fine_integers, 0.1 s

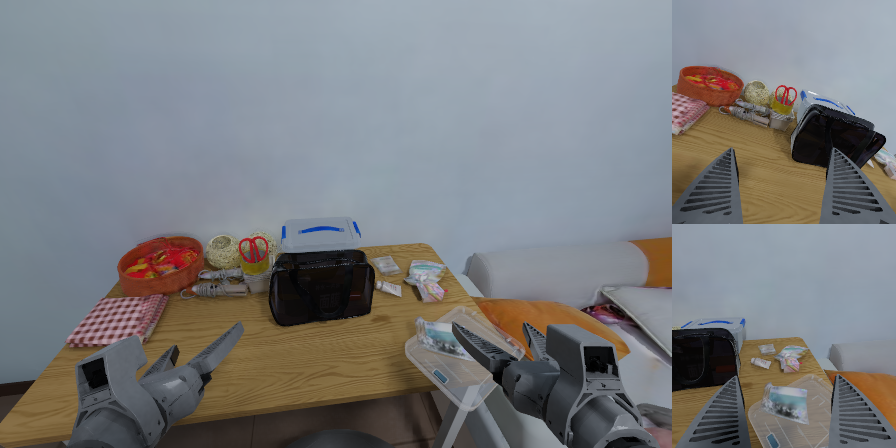R 218 -263 243, 93 -1 -36, -1 -100 2, 119. L 206 260 219, 92 0 -40, 15 -93 33, 119. Base. Head 0 30. Camera -121 24 656, 87 0 -50, 0 -100 1
21762,-26343,24294,25767,72,17638,11873,20601,26020,21932,24321,4528,15976,11902,0,0,0,0,5259

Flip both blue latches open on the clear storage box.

21752,-26342,24307,25764,74,17642,11873,20582,26026,21931,24323,4527,15977,11902,988,-130,63,0,5259
